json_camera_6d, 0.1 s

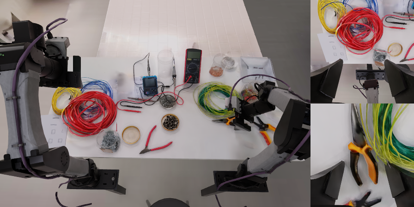R 387 79 890, -49 34 80, 19 -86 48, 85. L -308 -67 652, 2 -1 100, 100 3 -2, 87. Camera 843, -2 -49 -87
{"right": {"position": [0.387, 0.079, 0.890], "rotation": [-0.853, -0.383, -0.354, 0.188, -0.859, 0.477], "gripper": 0.085}, "left": {"position": [-0.308, -0.067, 0.652], "rotation": [0.034, -0.999, -0.009, 0.999, 0.034, -0.016], "gripper": 0.087}}

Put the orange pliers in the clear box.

{"right": {"position": [0.387, 0.079, 0.890], "rotation": [-0.853, -0.382, -0.355, 0.186, -0.859, 0.476], "gripper": 0.082}, "left": {"position": [-0.308, -0.067, 0.652], "rotation": [0.034, -0.999, -0.009, 0.999, 0.034, -0.016], "gripper": 0.087}}
